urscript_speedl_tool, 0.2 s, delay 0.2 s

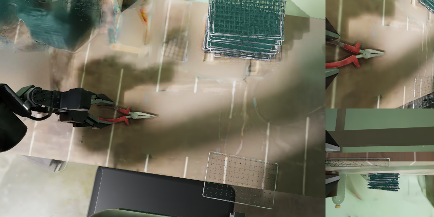R 190 889 -140, 17 18 97, 3 -98 17, 39. L -151 887 132, 70 71 -5, -7 0 -100, 47. Camera 907, 0 99 16, 100 0 0

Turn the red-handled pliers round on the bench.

speedl(in_tool([-0.001, 0.004, 0.053, 0.00, 0.00, 0.00]), a=5) # right
rq_move(159) # right
speedl(in_tool([0.004, -0.003, 0.001, 0.00, 0.00, 0.00]), a=5) # left
rq_move(102) # left
